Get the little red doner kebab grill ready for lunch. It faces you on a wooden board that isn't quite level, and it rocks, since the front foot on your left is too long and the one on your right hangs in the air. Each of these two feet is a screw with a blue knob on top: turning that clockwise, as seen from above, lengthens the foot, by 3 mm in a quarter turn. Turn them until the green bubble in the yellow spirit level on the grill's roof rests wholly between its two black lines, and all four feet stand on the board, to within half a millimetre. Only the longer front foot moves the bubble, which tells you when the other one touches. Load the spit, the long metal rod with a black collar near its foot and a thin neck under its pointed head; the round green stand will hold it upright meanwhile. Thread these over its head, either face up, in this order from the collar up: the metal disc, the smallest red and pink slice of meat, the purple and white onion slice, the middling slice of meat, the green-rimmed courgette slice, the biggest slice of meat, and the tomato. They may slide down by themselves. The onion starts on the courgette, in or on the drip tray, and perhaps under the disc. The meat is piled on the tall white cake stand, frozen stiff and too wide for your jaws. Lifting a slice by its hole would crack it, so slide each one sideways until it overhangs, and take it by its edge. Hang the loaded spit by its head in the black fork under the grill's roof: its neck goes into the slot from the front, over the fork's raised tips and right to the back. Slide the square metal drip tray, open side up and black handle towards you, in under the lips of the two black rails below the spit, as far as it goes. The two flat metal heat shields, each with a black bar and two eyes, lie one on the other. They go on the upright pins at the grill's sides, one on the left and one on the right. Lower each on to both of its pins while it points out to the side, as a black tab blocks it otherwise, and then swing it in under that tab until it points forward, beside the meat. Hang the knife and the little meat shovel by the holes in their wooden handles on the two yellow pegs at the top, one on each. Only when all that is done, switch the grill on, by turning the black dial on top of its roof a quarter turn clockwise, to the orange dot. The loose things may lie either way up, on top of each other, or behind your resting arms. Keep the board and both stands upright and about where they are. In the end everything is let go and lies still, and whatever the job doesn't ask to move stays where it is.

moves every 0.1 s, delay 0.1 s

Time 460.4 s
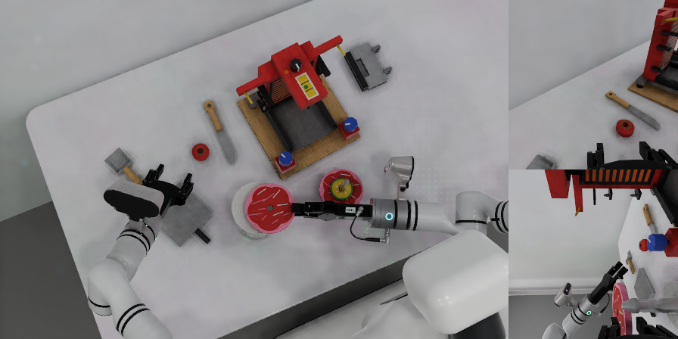C577 R515825304400505506505600500028e629779294 L458839325524564573595500469053e473765230

R492500502
R492500501
R495498501500501500486
R498496501500500500486
R500497501500500500477
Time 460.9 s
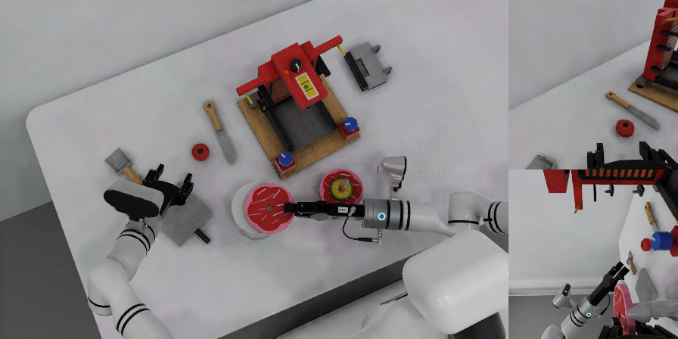C577 R511824304400504506504600500016e627780294 L458839325524564573595500469053e473765230

R501500502500500499484
R501500501500501500492
R501500502500501500492
R501500501500500500492
hold
